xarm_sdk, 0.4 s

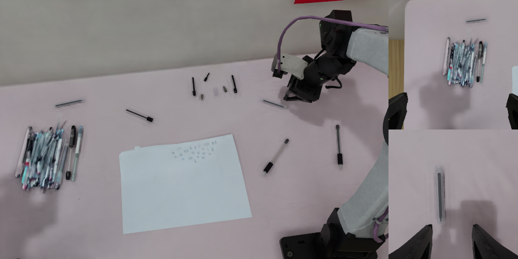R 388 -327 63, 18 26 -95, 87 -49 3, 35. L 267 351 310, 45 -1 -89, 0 -100 1, 90. Camera 2 -5 709, 43 -7 -90, -13 -99 2
right.set_servo_cartesian([388.0, -327.3, 62.5, 178.0, -18.3, 61.1])
right.set_gripper_position(330)
left.set_servo_cartesian([267.3, 350.6, 309.6, 179.3, -26.8, 0.5])
left.set_gripper_position(850)

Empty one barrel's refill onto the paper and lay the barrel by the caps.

right.set_servo_cartesian([383.2, -318.6, 56.1, 180.1, -19.6, 61.5])
right.set_gripper_position(328)
